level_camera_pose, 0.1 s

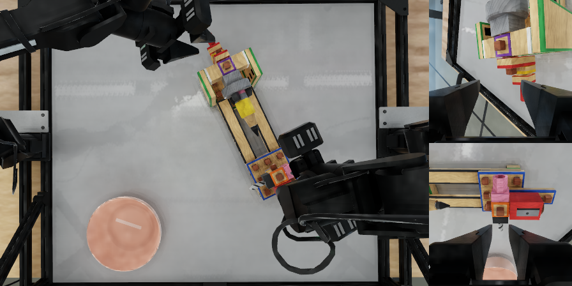R 154 514 -60, -19 98 -6, 42 3 -91, 19. L -27 546 200, 73 69 0, -67 71 -22, 46. Camera 716, -1 100 1, 100 1 0
R539628235481598494542503409019 L493636300573569500433571478046

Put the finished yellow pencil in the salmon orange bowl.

R540627235477597493542504409019 L494634297569572501430567477048
